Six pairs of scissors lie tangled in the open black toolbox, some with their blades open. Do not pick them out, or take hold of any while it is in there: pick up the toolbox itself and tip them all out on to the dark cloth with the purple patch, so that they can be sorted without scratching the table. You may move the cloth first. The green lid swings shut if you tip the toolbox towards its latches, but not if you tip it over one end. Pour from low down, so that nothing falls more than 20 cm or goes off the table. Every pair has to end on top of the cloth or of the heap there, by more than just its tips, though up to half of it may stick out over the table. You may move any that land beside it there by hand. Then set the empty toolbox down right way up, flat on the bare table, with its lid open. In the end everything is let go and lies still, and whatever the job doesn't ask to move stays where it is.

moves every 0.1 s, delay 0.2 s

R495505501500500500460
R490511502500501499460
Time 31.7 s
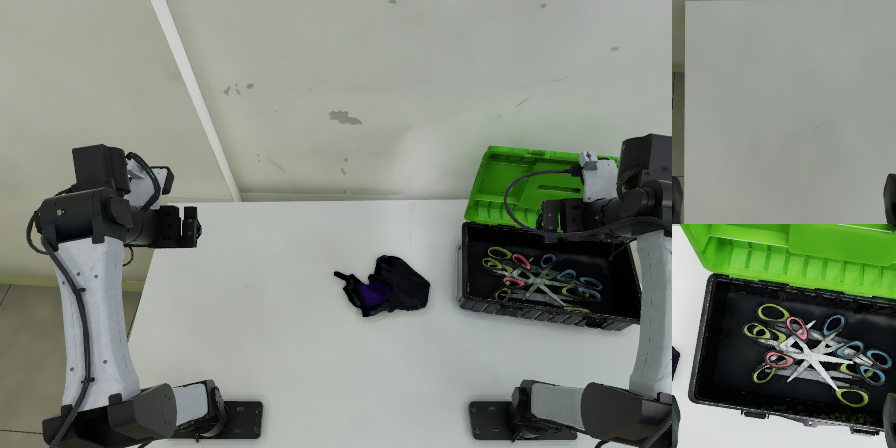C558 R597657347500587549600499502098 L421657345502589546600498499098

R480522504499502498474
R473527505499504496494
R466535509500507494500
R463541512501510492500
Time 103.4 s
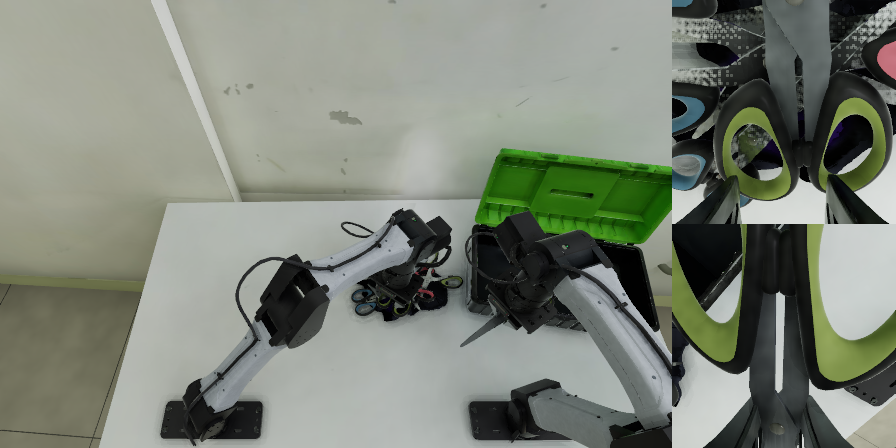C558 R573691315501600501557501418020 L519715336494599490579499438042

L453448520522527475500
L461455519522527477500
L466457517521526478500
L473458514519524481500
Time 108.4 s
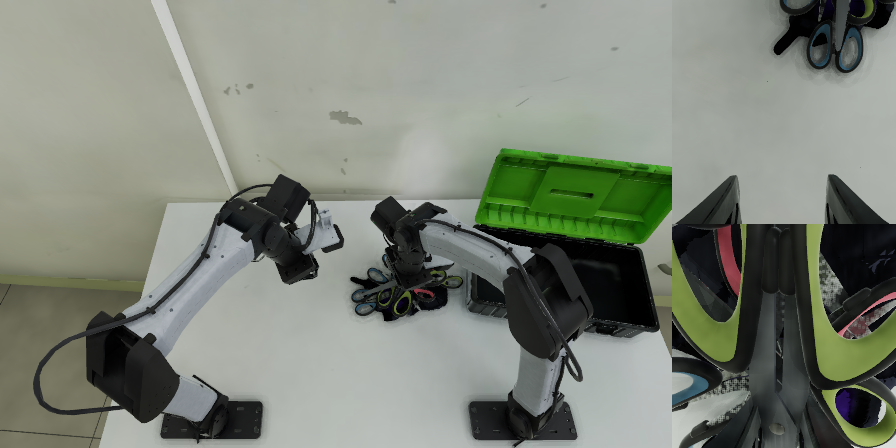C558 R531719346500600502537502407020 L481689342532594514540500408042

R503509492497500498490
R503510492497499498490
R503508493498499498490
R501505495
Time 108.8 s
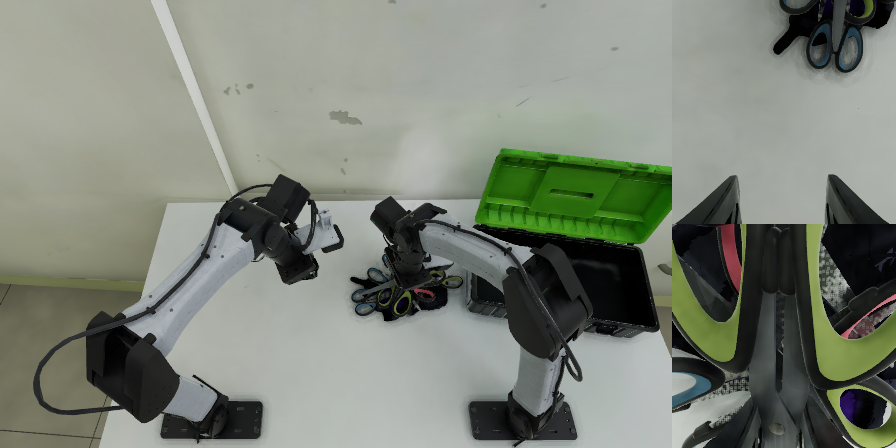C558 R531720346500600502537501407020 L481689342532594514540500408042

R500502498
hold
hold
hold
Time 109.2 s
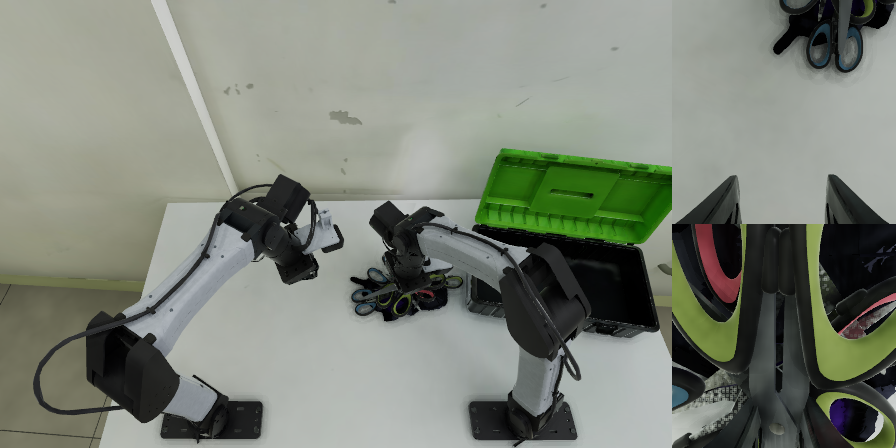C558 R531721345501600501537500407020 L481689342532594514540500408042

R501502500
R501504500
R501504500500500500522
R501503499499500499522
R502503499499500499519
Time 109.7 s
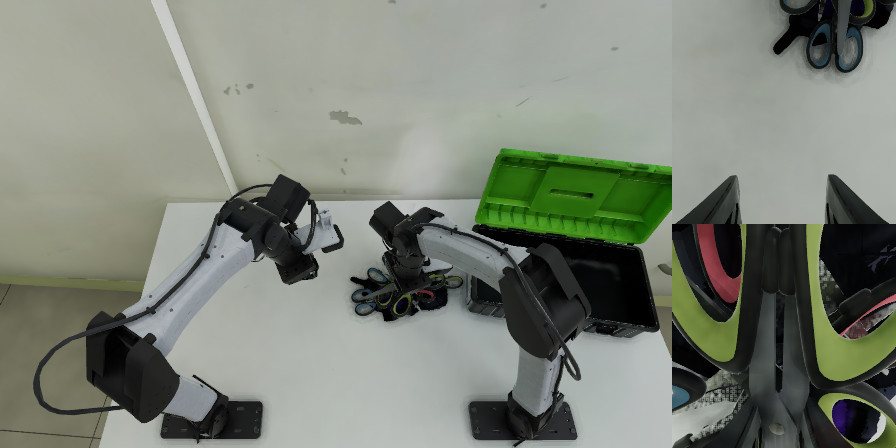C558 R531721345501600501537501407022 L481689342532594514540500408042

R504503496
R504503496
R504503496
R504495496
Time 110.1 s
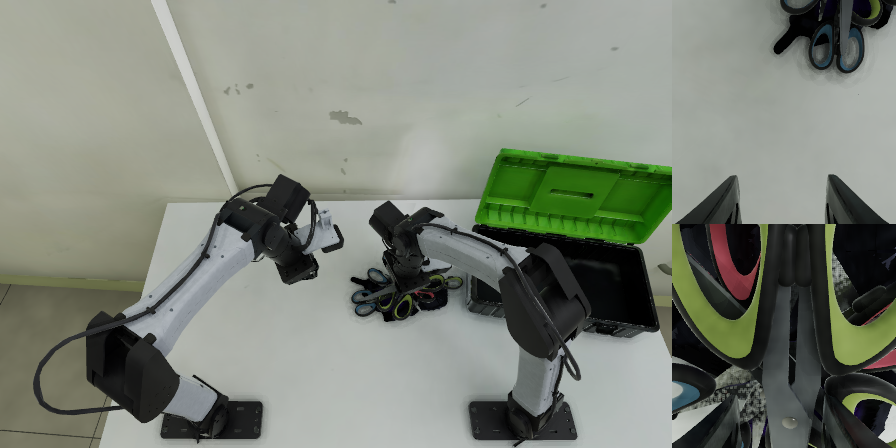C558 R530721345500600502537502407041 L481689342532594514540500408042

R504488496
R504473497
R502458500
R507441503501497501500
R516430503502494502500
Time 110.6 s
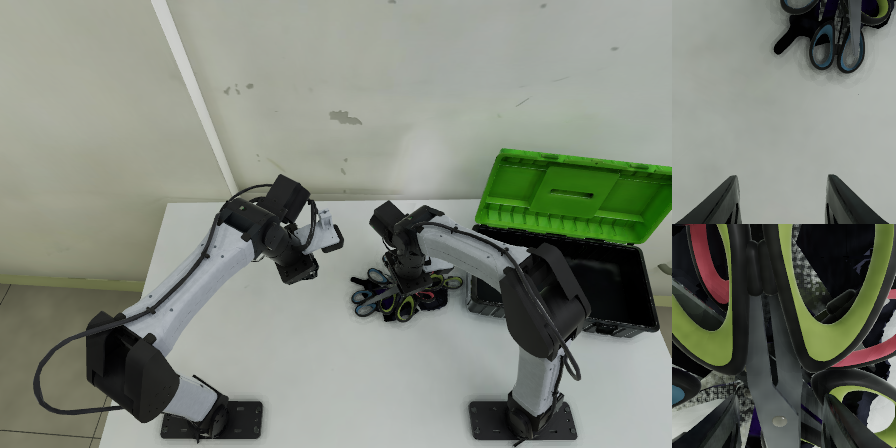C558 R531718344503600499537498407041 L481689342532594514540500408042

R530429501502489502500
R542431501502485502500
R545442500501483501500
R541451498501482501500
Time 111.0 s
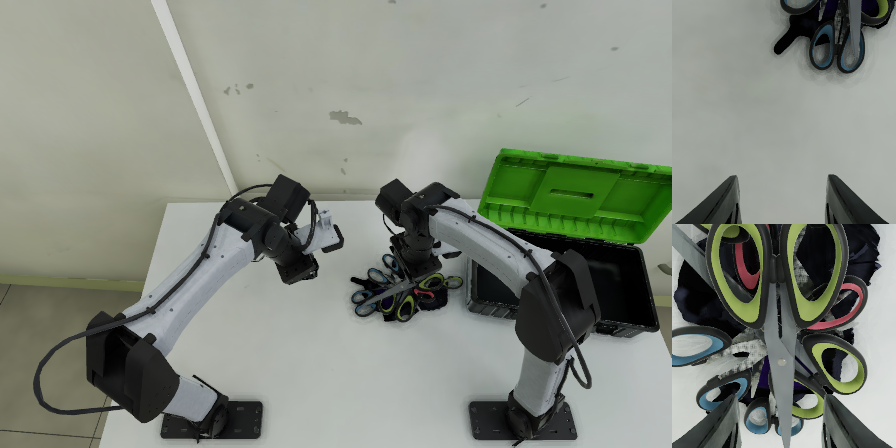C558 R537700346502600500543499410041 L481689342532594514540500408042

R533459498501484501500
R528463498502486501500
R520468500505489503500
R515472500508492504500
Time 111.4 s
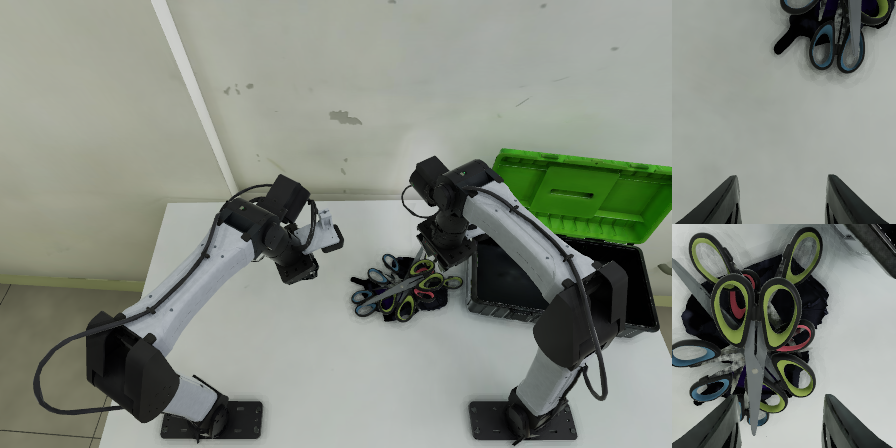C558 R549690345503600497555496417041 L481689342532594514540500408042

R509477501508494504500
R506482502507496503500
R504488502505498502500
R503490503504499502500
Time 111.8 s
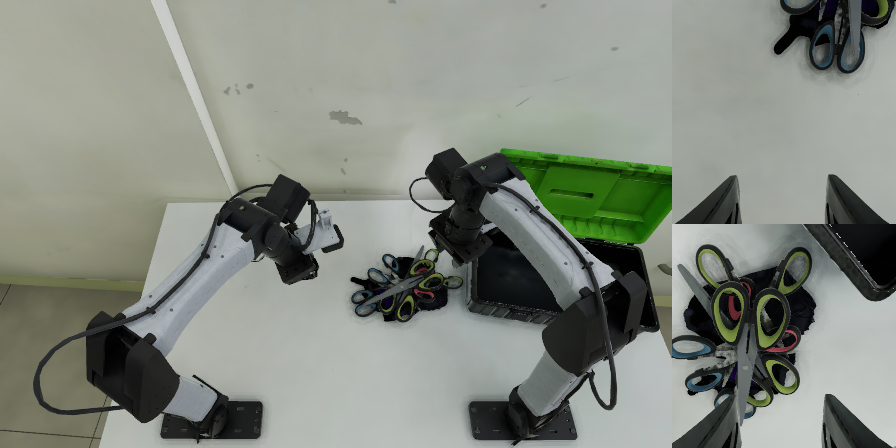C558 R551686345501600500559499419041 L481689342532594514540500408042

R503490503504499502500
R503490503505499502500
R503490503505500502500
R501491503504500502500
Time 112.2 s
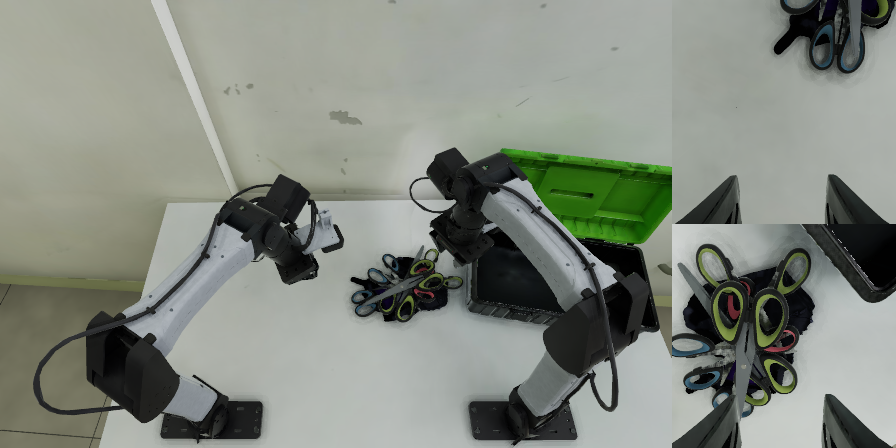C558 R552686345501600500560499420041 L481689342532594514540500408042

R500495503503500501500
R499499503
R499499503
R499499503
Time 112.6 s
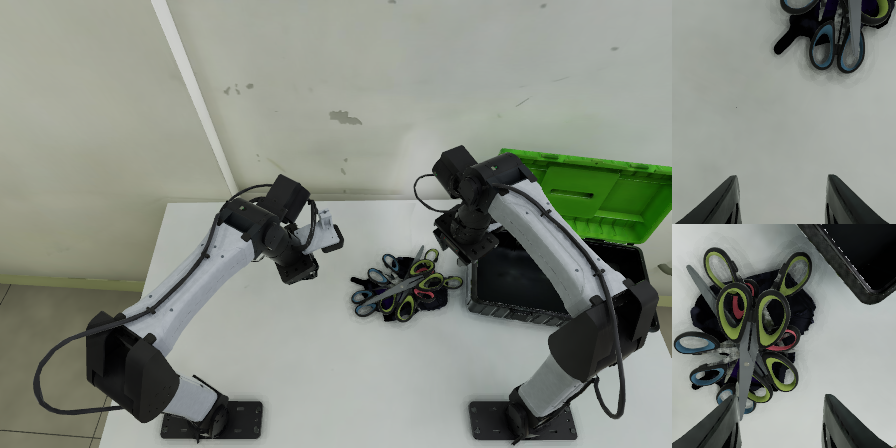C558 R552683345500600504560503420041 L481689342532594514540500408042

R499499503
R499499503
R499500502
hold
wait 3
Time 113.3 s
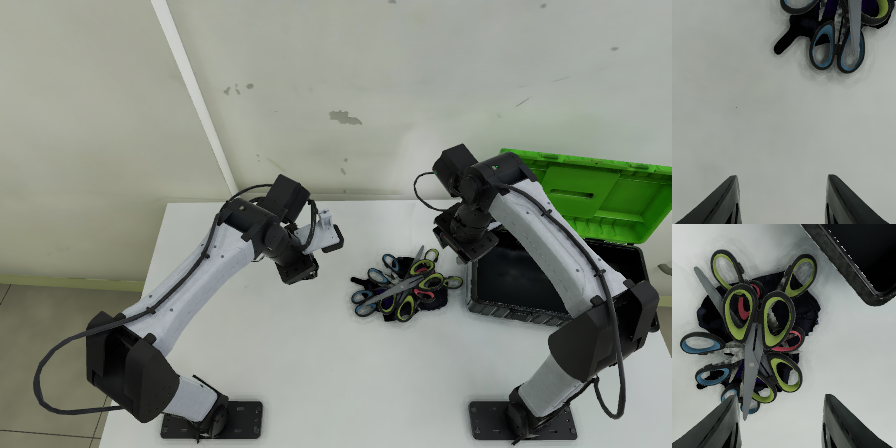C558 R552683346500600505560504420041 L481689342532594514540500408042

hold
hold
hold
hold
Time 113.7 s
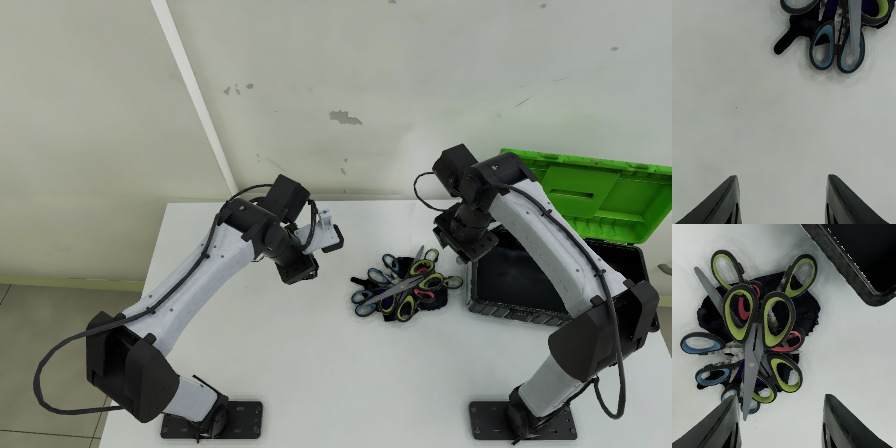C558 R552683346500600505560504420041 L481689342532594514540500408042

hold
hold
hold
hold
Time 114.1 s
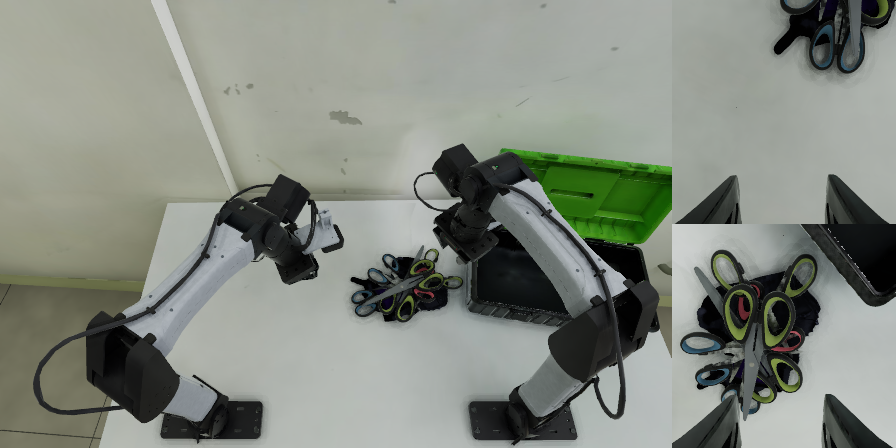C558 R552683346500600505560504420041 L481689342532594514540500408042

hold
hold
hold
hold
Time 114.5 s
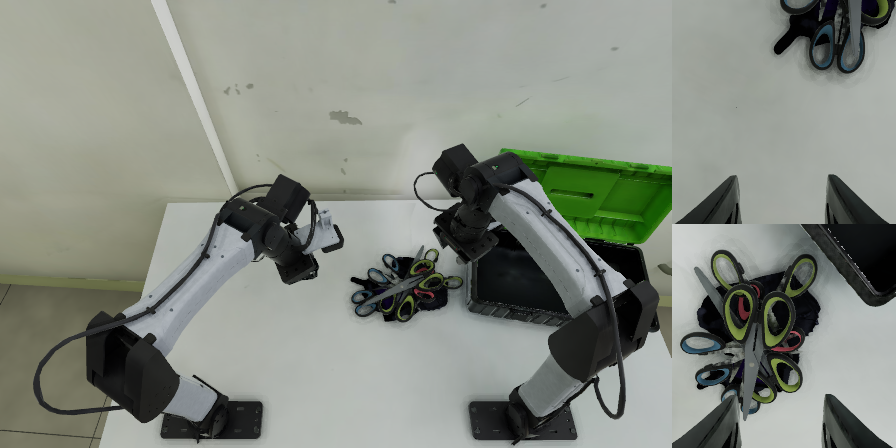C558 R552683346500600505560504420041 L481689342532594514540500408042

done
